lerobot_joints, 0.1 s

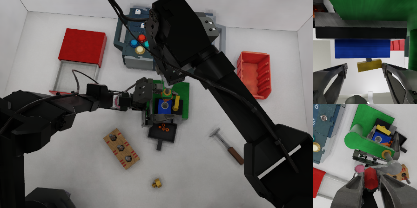R joints 37 32 -36 -1 94 103, 404 16 271, 0 0 -100, -91 -42 0, 18. L joints -20 42 23 74 -67 -24, 365 -35 88, 8 -96 -25, 100 8 0, 67. Camera 154 16 774, 29 1 -96, 9 -100 1
{"right_j1.pos": 37.3, "right_j2.pos": 31.9, "right_j3.pos": -35.6, "right_j4.pos": -1.1, "right_j5.pos": 93.7, "right_j6.pos": 103.4, "right_grip.pos": 25, "left_j1.pos": -19.9, "left_j2.pos": 41.9, "left_j3.pos": 23.4, "left_j4.pos": 73.6, "left_j5.pos": -66.5, "left_j6.pos": -24.0, "left_grip.pos": 96}

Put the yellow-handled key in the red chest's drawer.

{"right_j1.pos": 37.0, "right_j2.pos": 31.6, "right_j3.pos": -34.9, "right_j4.pos": -1.0, "right_j5.pos": 93.0, "right_j6.pos": 103.0, "right_grip.pos": 0, "left_j1.pos": -18.4, "left_j2.pos": 44.6, "left_j3.pos": 16.6, "left_j4.pos": 84.0, "left_j5.pos": -69.8, "left_j6.pos": -29.3, "left_grip.pos": 98}
